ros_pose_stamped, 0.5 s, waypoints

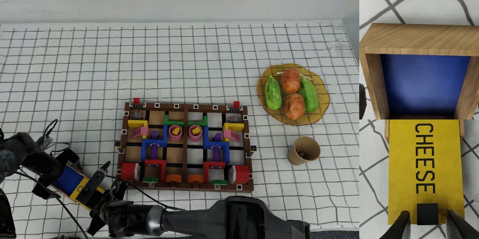R 121 196 56, 28 41 -87, 83 -56 1, 27. L 196 309 30, -15 -22 -96, 84 -54 -1, 89. Camera 0 -2 866, 42 -3 -91, -4 -100 2
right_pose: {position: {x: 0.1211, y: 0.1964, z: 0.0556}, orientation: {x: -0.853, y: -0.455, z: -0.228, w: 0.117}}
right_gripper: {position: 0.0268}
left_pose: {position: {x: 0.1958, y: 0.3092, z: 0.0300}, orientation: {x: 0.870, y: 0.474, z: -0.120, w: 0.062}}
left_gripper: {position: 0.0895}

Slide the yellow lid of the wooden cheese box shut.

right_pose: {position: {x: 0.1231, y: 0.2056, z: 0.0537}, orientation: {x: -0.852, y: -0.451, z: -0.233, w: 0.125}}
right_gripper: {position: 0.0000}
left_pose: {position: {x: 0.1968, y: 0.3065, z: 0.0201}, orientation: {x: 0.873, y: 0.470, z: -0.112, w: 0.061}}
left_gripper: {position: 0.0492}
